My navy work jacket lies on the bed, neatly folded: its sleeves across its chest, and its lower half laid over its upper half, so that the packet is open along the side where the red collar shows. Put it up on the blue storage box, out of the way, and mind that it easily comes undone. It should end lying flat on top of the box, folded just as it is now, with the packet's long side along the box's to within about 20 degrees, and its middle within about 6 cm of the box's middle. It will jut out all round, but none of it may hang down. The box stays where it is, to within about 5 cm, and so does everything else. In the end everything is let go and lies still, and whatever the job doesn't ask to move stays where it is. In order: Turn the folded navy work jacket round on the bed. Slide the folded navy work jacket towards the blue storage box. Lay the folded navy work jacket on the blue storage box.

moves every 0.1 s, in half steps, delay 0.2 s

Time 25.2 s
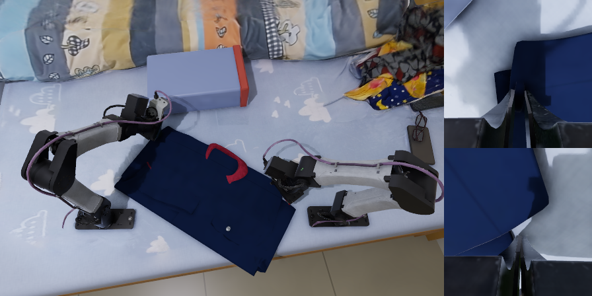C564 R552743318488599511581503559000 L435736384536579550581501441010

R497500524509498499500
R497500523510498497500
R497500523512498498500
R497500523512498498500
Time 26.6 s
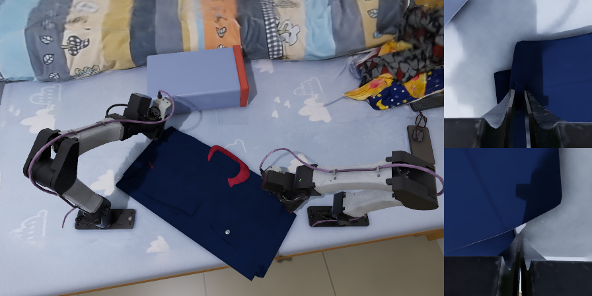C564 R552743311492599514574496567000 L439736384539579548578499438010

R492494434498490504500 L577486527507528499492
R482494432498488506500 L586484528508530497492
R475494429498486506500 L591486530508532497492
R466494430497486507500 L596486530508534497492
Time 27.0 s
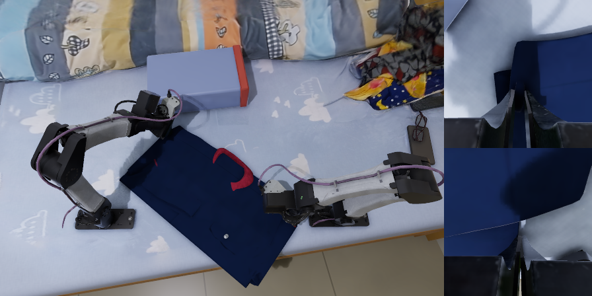C564 R554743299494599513565494576000 L448736386544579544571499430010

R457494424496484509500 L601486528506538496492
R447496407487484510500 L606486526507540494492
R440496398483482510500 L608488520507544494492
R428496406484482513500 L609490518507544494492
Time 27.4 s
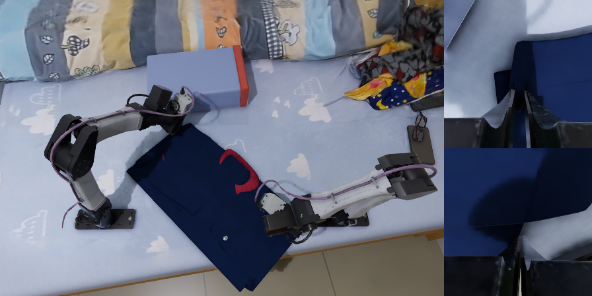C564 R554743293496598518554487583000 L457736389548579539564499423010

R500500500500500500500 L500500500500500500492
R500500500500500500500 L500500500500500500492
R505500509 L496500494
R498500504 L509496506
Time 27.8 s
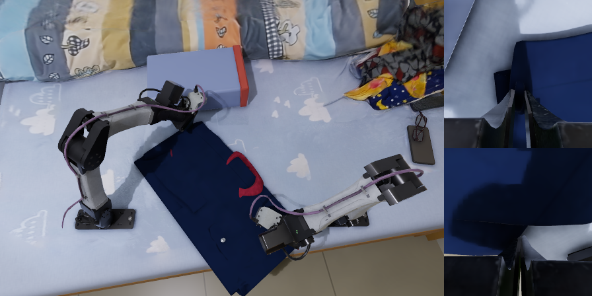C564 R554743286499599516547486587000 L465736390552578534557498418010

R497500503 L509496506
R497500503 L509496506
R488496502495512513500 L517492507504508500492
R479490498487524521500 L526488506507514499492
R467490491485526522500 L536486508507518499492
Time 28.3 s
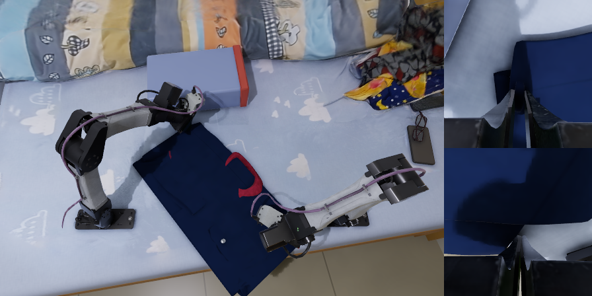C564 R554743287499599516547487587000 L465736390552578534557498418010

R454488481487522523500 L546484510510524497492
R443490464488508519500 L550486514510526497492
R443490455491498518500 L555492514510526496492
R437488442493488517500 L558494513509526495492
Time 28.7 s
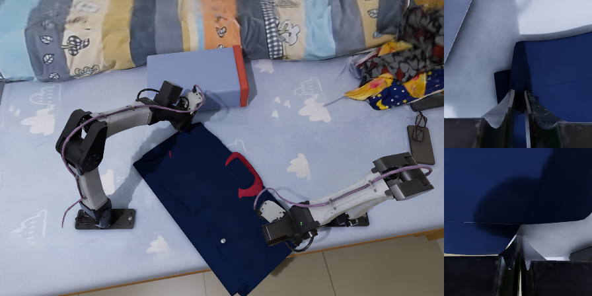C564 R554743287496599512556492583000 L465735390552578534556498417010

R433488432493482517500 L558492511509526495492
R426486427492478519500 L562492512509526495492
R422484425491478518500 L566492512509528495492
R416484425490476520500 L576494514507532494492
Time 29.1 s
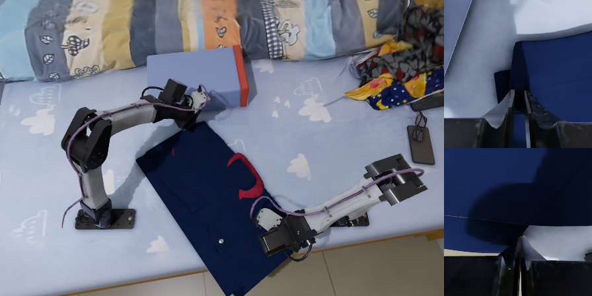C564 R552743281497599511549492587000 L470735392555578531550499414010

R411486427490474520500 L585496513507534494492
R406486429488472519500 L592496513507538492492
R401486430488472519500 L595496510506538491492
R396488432488470519500 L597496507506540491492
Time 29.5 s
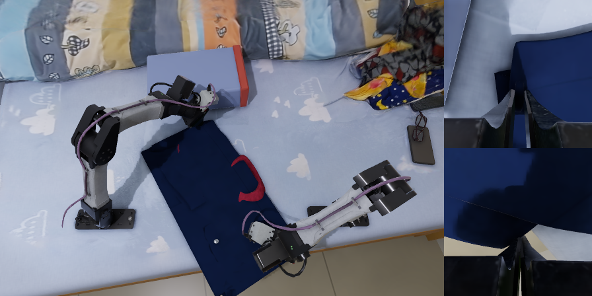C564 R547743274497599511538491592000 L478734394559577526540500409010

R393488433490468520500 L601498502504542491492
R391490439490466520500 L601500496504542491492
R390490440490466520500 L601502491501542492492
R393492446492466520500 L598502488501540492492
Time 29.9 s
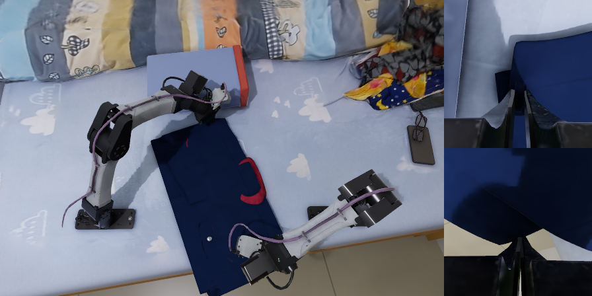C564 R537743266497600507522493597000 L491734397564575516524501403010

R395492451492468520500 L593502484501538492492
R412494462494474519500 L570504483500530494492
R418494467494478519500 L560504479499528493492
R424494469494480519500 L557506478499526493492
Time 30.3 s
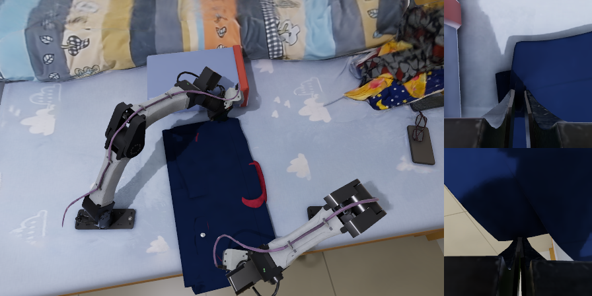C564 R528742261495600504508496600000 L502734397568573507509501400010

R424496469495482517500 L558506478499526493492
R428496471495486517500 L552508478500524494492
R433496473495488517500 L548508478500522494492
R437498474495488517500 L543508479500520494492
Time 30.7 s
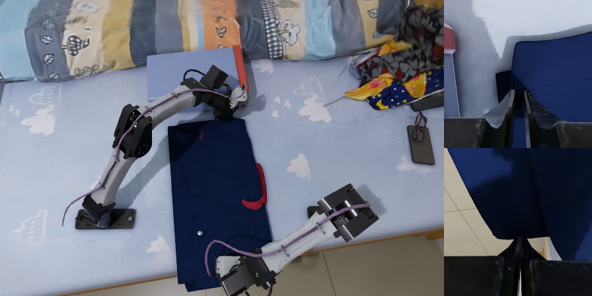C564 R523742259495600503500497600000 L507734396568573502503500400010

R437498474495488517500 L544508477500520494492
R435498474493490517500 L547510476500522494492
R435498474493490517500 L547510476500522494492
R439498475493492517500 L544508477499520493492
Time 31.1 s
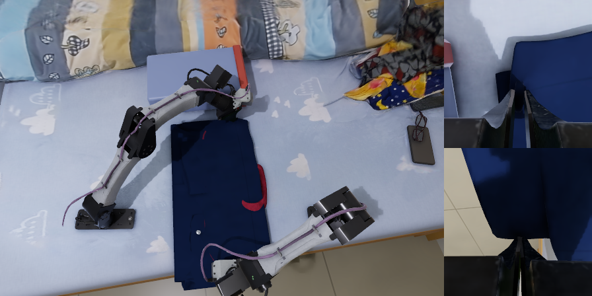C564 R522742258495600503496497600000 L509733396568573500500500400010

R444498477495494517500 L535510478499518493492
R447498481495496517500 L528510479499516493492
R449498482495498517500 L527510481500514494492
R449498482495498517500 L527510481500514494492
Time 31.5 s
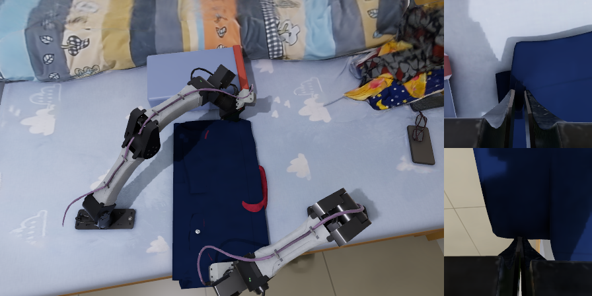C564 R520742257495600502492497600000 L512733396569573498497500400010

R449498482495498517500 L527510481500514494492
R453500483496498516500 L525508482500512494492
R462500487497500514500 L519504486500510496492
R474502494498500510500 L515500491500506496492
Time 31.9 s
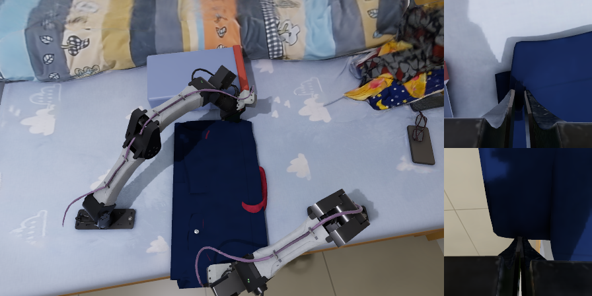C564 R518742256493600501492498600000 L513734395569572496494500400009

R484502498500500506500 L509500495
R490502503
R492502503
R494502504
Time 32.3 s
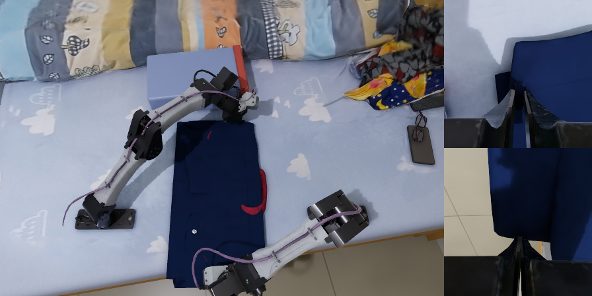C564 R515742255489599499491500600000 L515734393570571493490500400009

R497502503
R497502503
R498502504
R498502504
R498502504
R498500504
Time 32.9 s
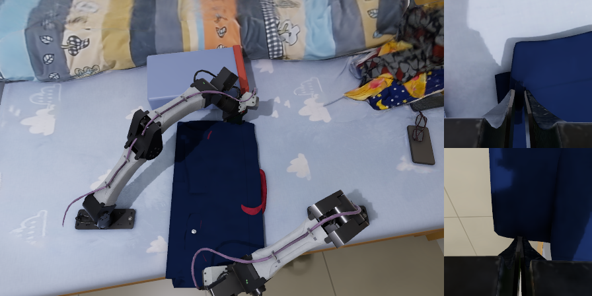C564 R514742254488599499491500600000 L515734393571570493490500401009

R498500504
R498500504
hold
R498500504
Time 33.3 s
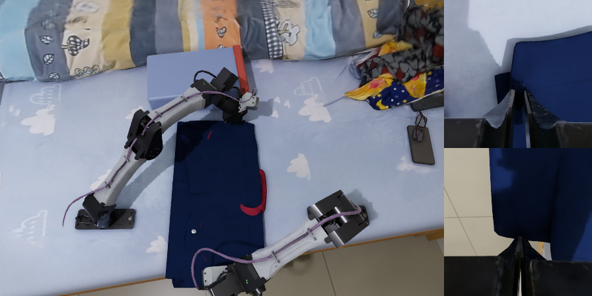C564 R514742254488599499491500600000 L515735393571570493490500401009

hold
R505488504 L497506501499500502531
R512476503 L497514501500500500531
R514478503 L497514501502500501524
R514478503 L497510503
R518460503500504504514 L488480502
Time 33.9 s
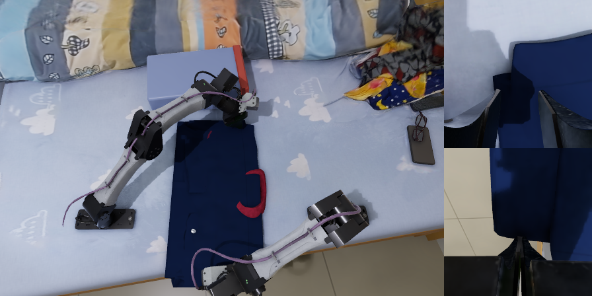C564 R513742254487599500491499600000 L516736393571570493491499400039

R520442504500506506508 L483458500504500506500
R527422507499506513513 L471434492503500508500
R539406505495506511505 L460410488505498509500
R558400511494506510513 L440396478507498509500
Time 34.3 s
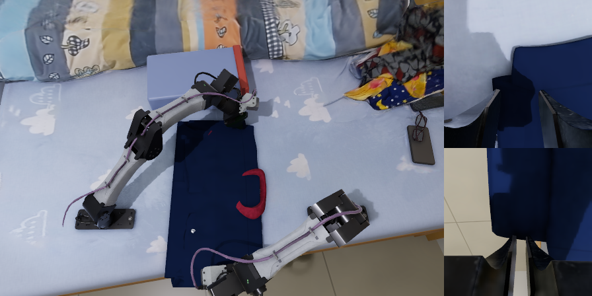C564 R511739256482598502492496600010 L516736392571570492491497400039

R578406521491504505508 L423382471510496508500
R591428530494502498511 L413390465512496507505
R592442533494500493507 L412408467512496507505
R589456530496498490500 L424434480512498507500
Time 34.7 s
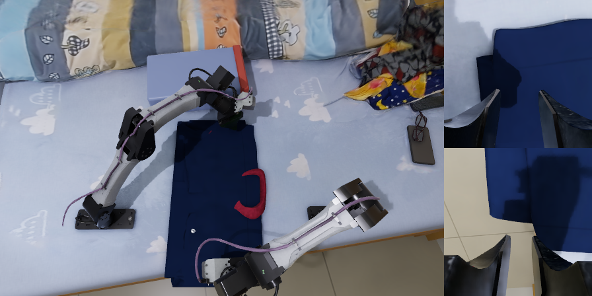C564 R512726259468595501496497600025 L507725385568573491492495400041

R591462537496498488506 L429450484515498506500
R594464545497496486505 L425456478514498508500
R593466548497496486500 L423454477514498508500
R592466555496496488506 L428442480518498503507
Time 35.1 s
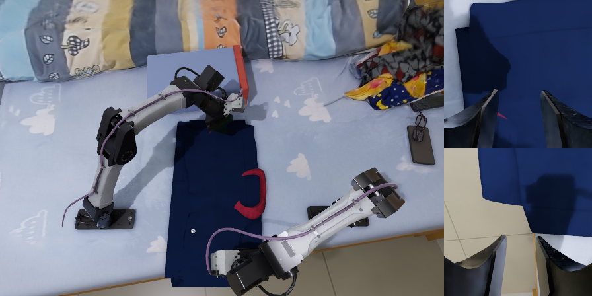C564 R516721263465594501497498600032 L498720377565576490494493400044

R593470557496494488506 L425442476518498503507
R594472560494494487500 L423448471517498505500
R591474563494492487507 L430454465517498505500
R588480564494490487507 L435462458517498507500
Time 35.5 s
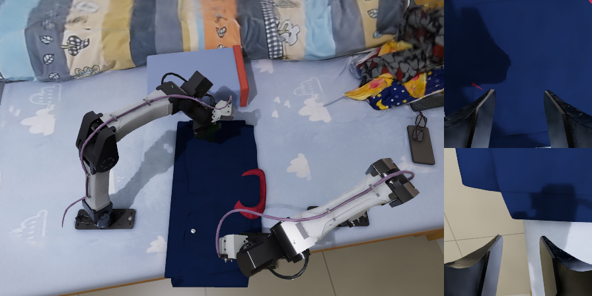C564 R520717272461592502499497600039 L488716368562578491495492400050

R588484564494488487500 L435468452516498509500
R582490538492486484500 L456470469515498506500
R580492537489486485506 L463472463514498508506
R578496542488484487506 L460476456511496509506
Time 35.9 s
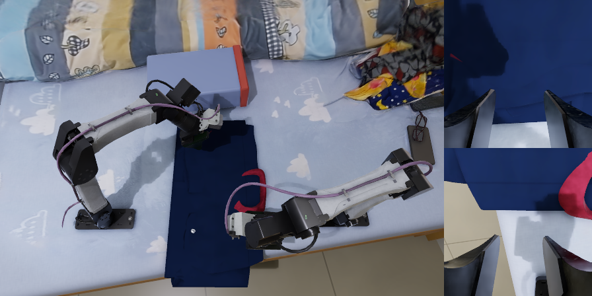C564 R524712287458591506502494600046 L477713358559581494496495400050

R581496556488486487500 L451480439511494511500
R575496533486484488500 L460476456511494509500
R570498529486482488505 L462476456512494507500
R571502533484480487505 L461482452511492511500
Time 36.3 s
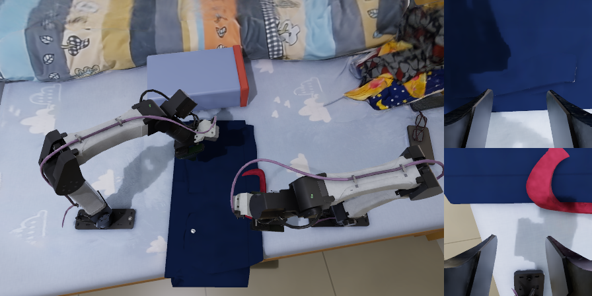C564 R527710298457590508504493600051 L474712349556583494497495400056

R570502546483482489500 L455488436510492513500
R565502522482482491500 L462484455509494510500
R560502511481478492500 L463484457509492510500
R555504514479476494500 L463488453508490512500
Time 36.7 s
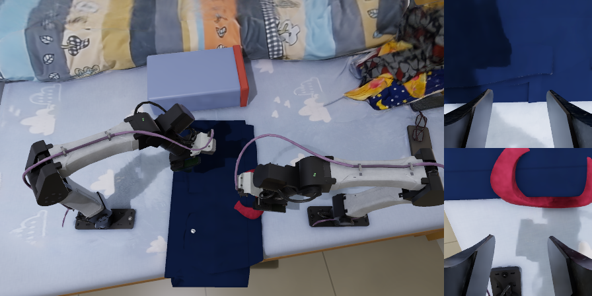C564 R529709312457590511506491599056 L471711338553584496498497400056

R554504531478480495500 L462492435507492514500
R548504509478480495500 L465488453508492512500
R537504500479476498500 L470488458509490510500
R526504504478476500500 L475492455509488510500
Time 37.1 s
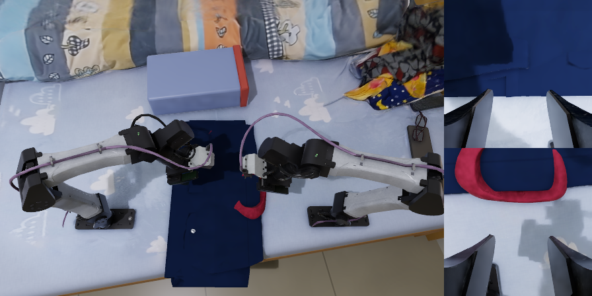C564 R533709325457589512506490599056 L469710327551586497499497400056

R521502522478480502500 L477496439508490512500
R513496505477480504500 L480492459509490510500
R498488504479480509500 L486492464510488508500
R490488509480482513500 L494494461510488508500
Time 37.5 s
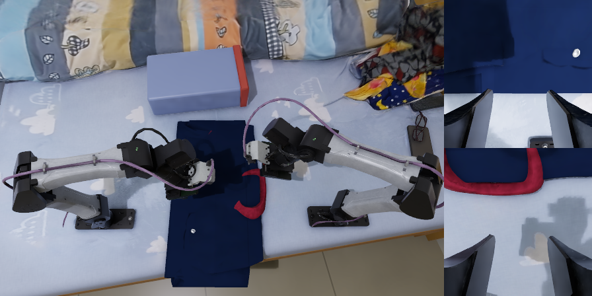C564 R537711338459591510505491599056 L469710314548588496499496400056

R487488523479484515500 L502496447510490508500
R488488508481486514500 L501496466510490506500
R477486508482484518500 L511498472510488506500
R471484514484486519500 L525498469511486505500
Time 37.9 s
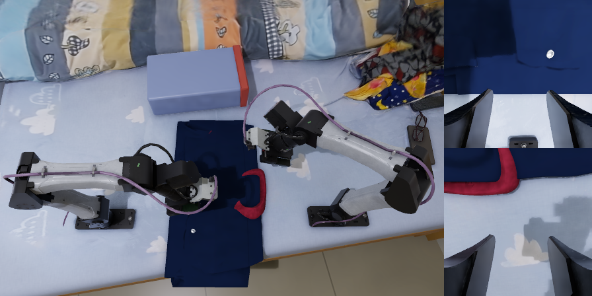C564 R537713349459591509505493600056 L470711302546589496500496400056

R464484531483490521500 L537496457511488505500
R468484515484490519500 L535486471511490500500
R465484512485488522500 L542484476512488496500
R462484515485488522500 L548484472512488496500
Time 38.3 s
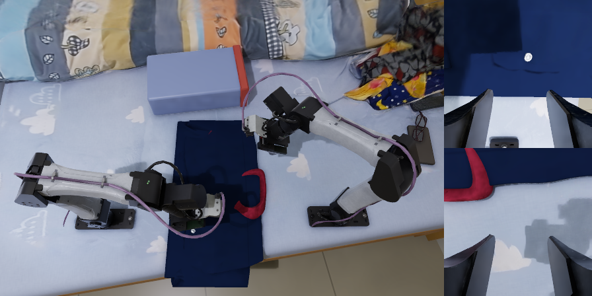C564 R535713358457590508506493600056 L472714294541591497502496400056

R457486532485492522500 L558488459512490496500
R462484515484492519500 L548488472510492496500
R457486511484490519500 L551490480510490496500
R451486510484490519500 L563490478510490496500
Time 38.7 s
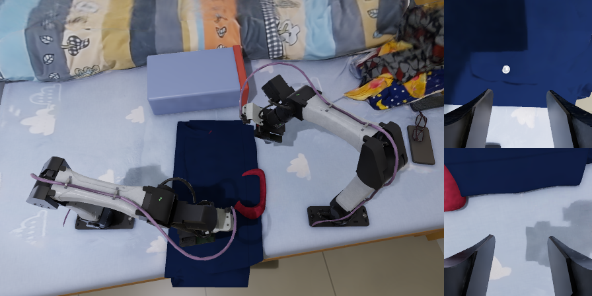C564 R532715370455589509507493600056 L478715284540592499505497400056

R445490523484492519500 L576494466510490496500
R457490500482492517500 L553494481512492496500
R456492497482492517500 L552496489512492496500
R449490499484490519500 L562494491512492496500
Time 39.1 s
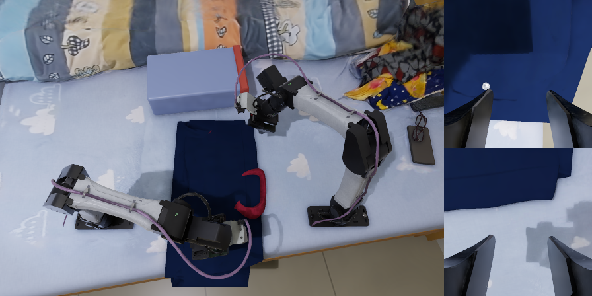C564 R527717382453588510509493599056 L488717275540592500508496400056

R441490506484492519500 L573496484512492496500
R442498505482492517500 L571506484513492501500
R442498498482492517500 L560508490514494503500
R445494491482492517500 L555504498514494502500
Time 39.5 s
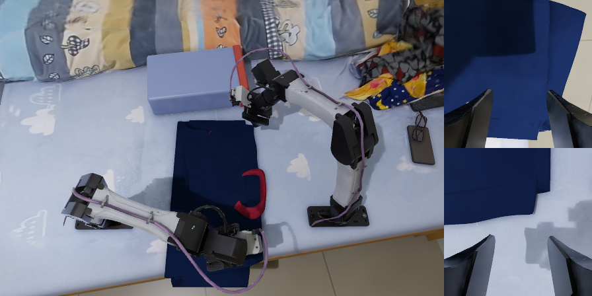C564 R523719389452587511509492599056 L497718270542591500511495401056

R453490477481492516500 L536500508514494502500
R456486471481492516500 L527498513514496502500
R457484467481492516500 L524496514514496502500
R459486464479492515500 L526498515514498502500
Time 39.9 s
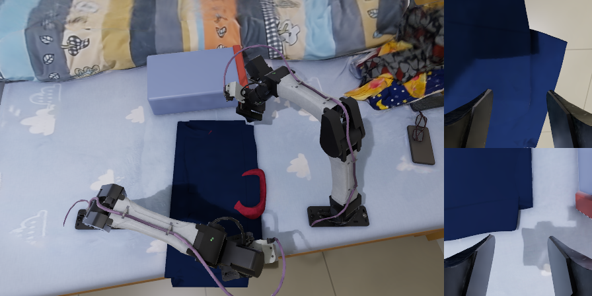C564 R518722395451586512509492599056 L506721265541591501513495401056

R463488459479494515500 L524500516514498503500
R464488455477494514500 L518500518514498503500
R464486455478494513500 L516500519514498503500
R462484456480492513500 L513498520514498503500
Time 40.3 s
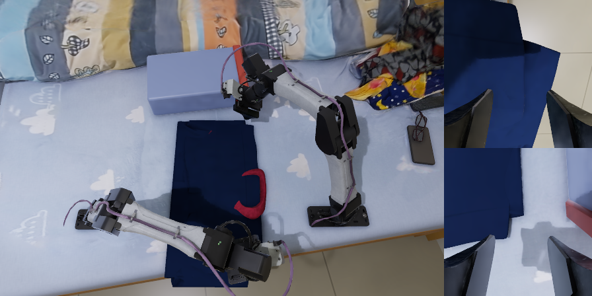C564 R516723398451586512509491599056 L511722263541591502515495401056

R465486453478492513500 L513498520514498502500
R470488451478494513500 L513500520514498502500
R473488448476494512500 L508498523514500502500
R475486445476492512500 L505496524514500502500
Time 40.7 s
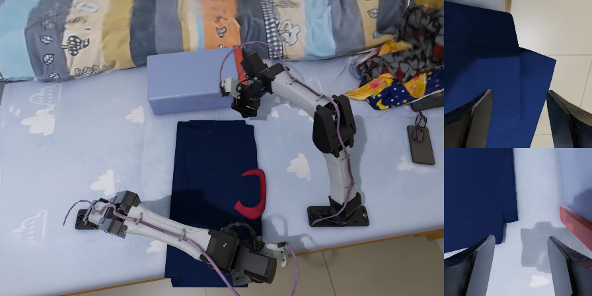C564 R514723401450585513510490599056 L513722262541591502515495401056

R475484445478492513500 L502494527514500502500
R476482443478492513500 L502494527514500502500
R477482441476492512500 L503494525514500502500
R477484441476492512500 L503494525514500502500
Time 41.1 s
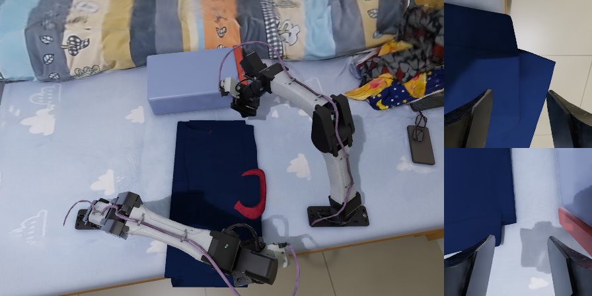C564 R514723401450585514510490599056 L513723262541591502516495401056

R479484444478492511500 L502496522513500501500
R482486449481494510500 L497500518510502502500
R485486462486494507500 L497502514506502502500
R491486475491496505500 L499502508
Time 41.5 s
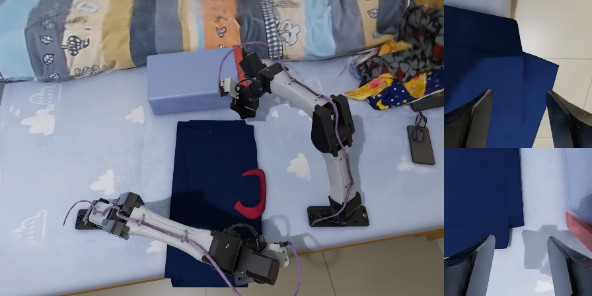C564 R512723398448585509509495599056 L514722264541591506517499401056

R496486488496498505500
R499486497
R499486502
R500486504
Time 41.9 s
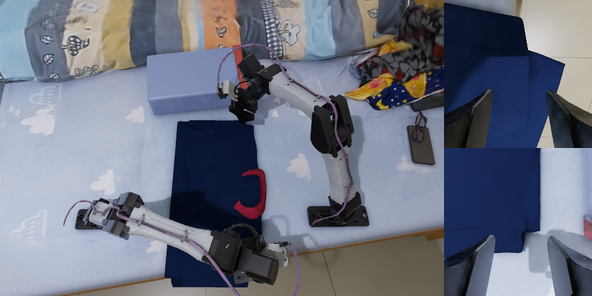C564 R511723394446584503507502600056 L513722265541591508516501401056

R502488505
R502488505
R502490505
R503494503
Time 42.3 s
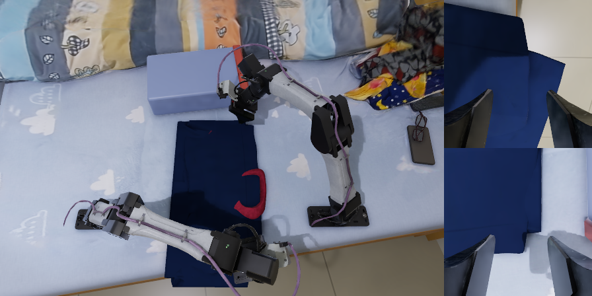C564 R511722394445584502507502600056 L513722265541591508515502401056

hold
R502504501
R502504501
R502504501
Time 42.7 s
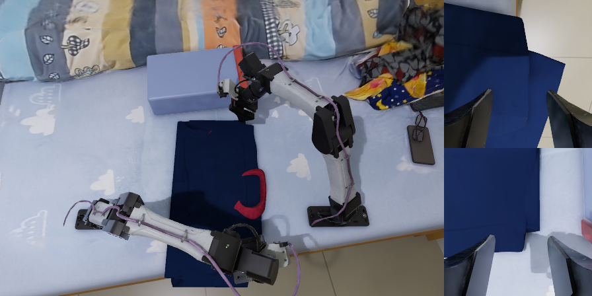C564 R511721394444583503507501600056 L513722265541591508515502401056

R502504501
R502504501
R502504501
R502504501
hold
R502504501
R496528500500500489500 L497524497497500514500
R488550502499500480500 L495548496497500524500
R488570504499500476500 L495564496495500528500
R487590501495500474500 L491566501496500526500
R497602497493502480500 L491548507495498517500
R502596501493504484500 L500532506495498507500
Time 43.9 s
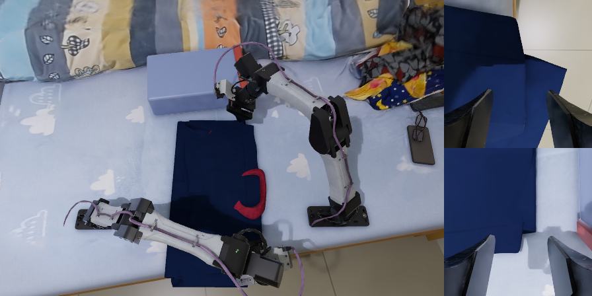C564 R509723395449586505506498600056 L513731263531595507514503401056

R504582502496504490500 L506522507
R501582503496502494500 L504530506
R500584500496502494500 L509528506
R500582500496502494500 L509526506
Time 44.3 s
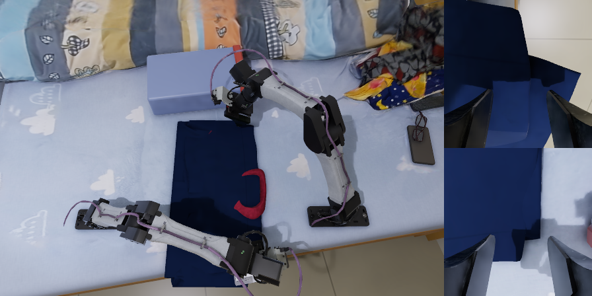C564 R509730394453588504506499600056 L511737264525597506514503401056

R499572502496502494500 L509524506
R497562501496502494500 L509524506
R500558500496502494500 L509524506
R501554498496502494500 L509524506
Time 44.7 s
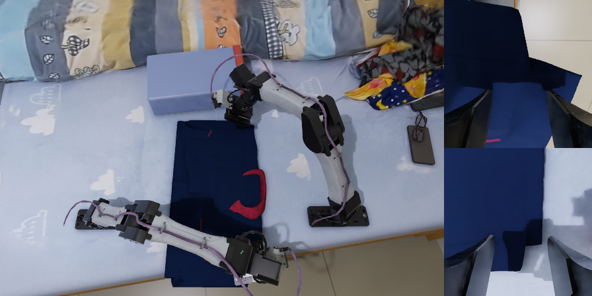C564 R509733394454589504506499600056 L511738264525597506514503401056

R501554498495502496460 L509522506498498499460
R502554496493502495460 L509524506498498499460
R502548494493502495461 L510522497494498498460
R502534496497500497483 L506526502500498500482
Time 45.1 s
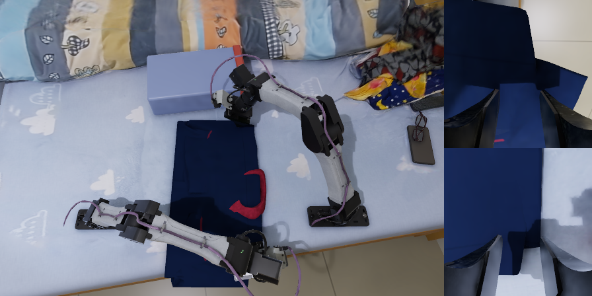C564 R509735395454589504507499600029 L511738264526596506514503401030

R502534494495500496491 L503526510504496502492
R504532495495500496491 L503524510504498502492
R502530494497498497491 L503524510504498502492
R503520497 L503512510
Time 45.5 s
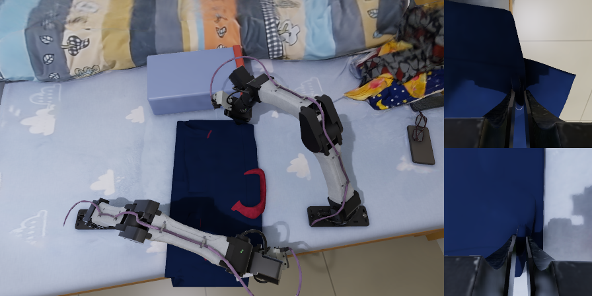C564 R509736395454589504508499600010 L512738263526596503514500401009

R504508495 L503502510
R502496494 L503490510
R502486494 L503480510
R502486496 L505480509
R502488496 L507486509
R502488496 L507488509
R502488496 L507488509
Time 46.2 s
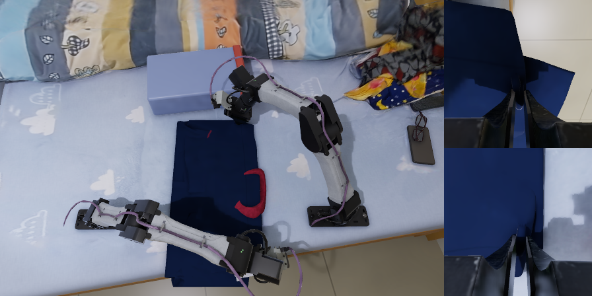C564 R509736395454589504508500600010 L511737263526597503514500401009

R501488498 L507488509
R501488498 L507488509
R501490498 L505490509
R501490498 L505490509
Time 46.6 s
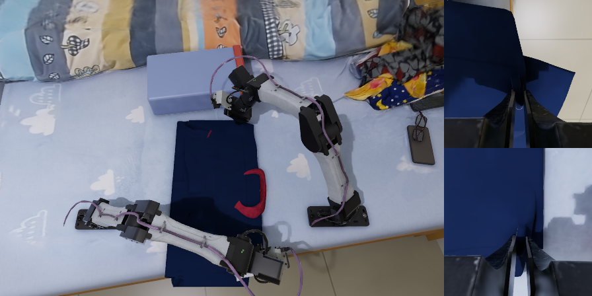C564 R509736395454589504508500600010 L512737263525597504514500401009

R501492498 L505492509
R501492498 L504494506
R501494498 L504496506
R501496498 L504498506
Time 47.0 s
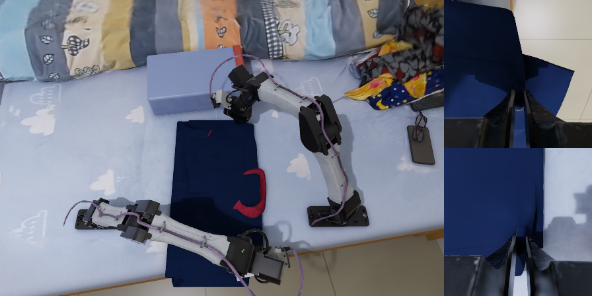C564 R509735395455589504508500600010 L512736263525597504514500401009

R501496498 L502498505
R501498498 L502500505
R502498496 L500502504
R502498496 L500502504
